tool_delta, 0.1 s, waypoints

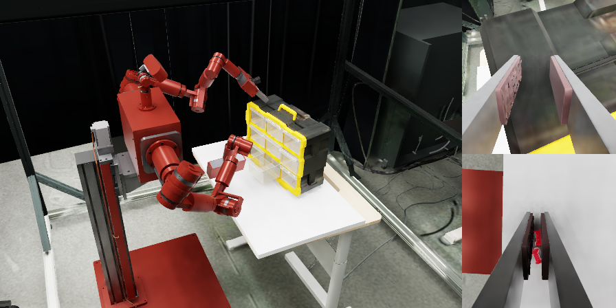R -39 1249 1589, -13 95 29, 90 -1 43, 6. L 154 934 1820, 68 71 15, 23 -1 -97, 24. Camera 1263, 0 56 83, 100 0 0

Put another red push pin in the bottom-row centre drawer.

R503500491500499501496 L504500498500500500501
